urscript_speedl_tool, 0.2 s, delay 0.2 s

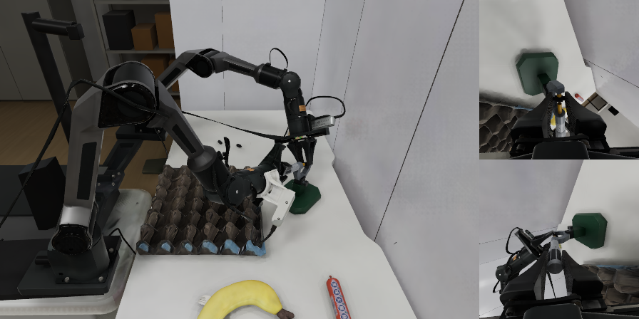R 114 450 616, 64 31 70, -30 94 -15, 24. L 186 481 707, 19 83 -53, 74 -47 -47, 21. Camera 598, 0 56 83, 100 0 0

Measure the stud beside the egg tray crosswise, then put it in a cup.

speedl(in_tool([-0.010, -0.001, 0.000, 0.01, -0.04, -0.20]), a=5) # right
rq_move(148) # right
speedl(in_tool([0.000, 0.000, 0.000, 0.00, 0.00, 0.00]), a=5) # left
rq_move(229) # left
